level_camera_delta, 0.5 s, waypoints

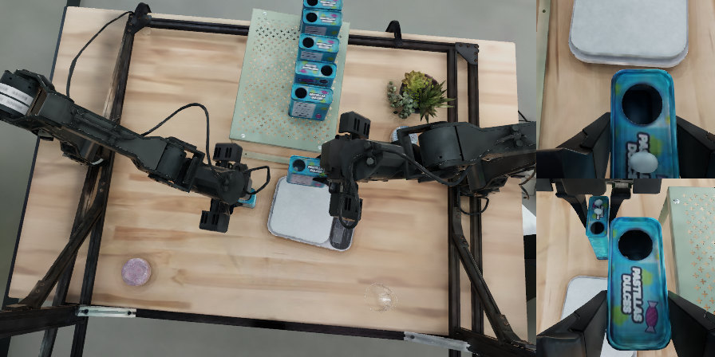R 107 762 179, -62 77 11, 15 -2 99, 36. L -55 909 154, 50 86 -7, -16 1 -99, 35. Camera 1010, 1 98 21, 100 -1 0

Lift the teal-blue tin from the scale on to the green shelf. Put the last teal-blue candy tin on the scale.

R499491514501500500489 L527486491500499501488
